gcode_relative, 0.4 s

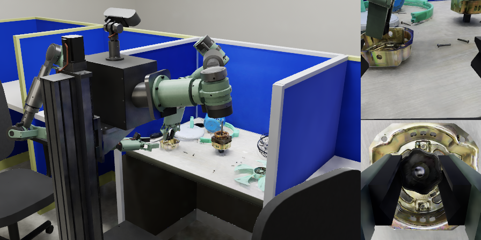R 431 169 59, 8 34 -94, 96 -28 -1, 27. L 297 145 76, 94 -29 -17, -29 -96 1, 73. Camera -1035 -1150 871, 72 61 -34, 65 -76 0

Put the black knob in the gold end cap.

T1 G91 G1 X4.2 Y-5.6 Z-31.6 A-0.5 B-0.2 C-0.3 S16.8
T2 G91 G1 X0.0 Y0.0 Z0.0 A0.0 B0.0 C0.0 S74.5
